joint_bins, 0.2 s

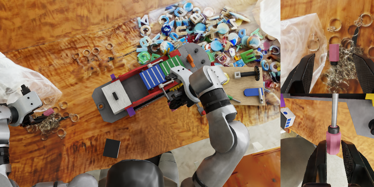R joints -134 -47 129 28 95 78 74, 255 -100 108, -26 43 -86, 43 -75 -50, 18. L joints -76 113 -75 10 -48 13 -75, 233 318 63, 28 -37 -89, -82 -57 -3, 49. Camera 117 -2 846, 23 1 -97, 4 -100 0

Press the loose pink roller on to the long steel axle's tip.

128 128 128 128 128 128 128 0 128 128 128 127 129 130 129 150
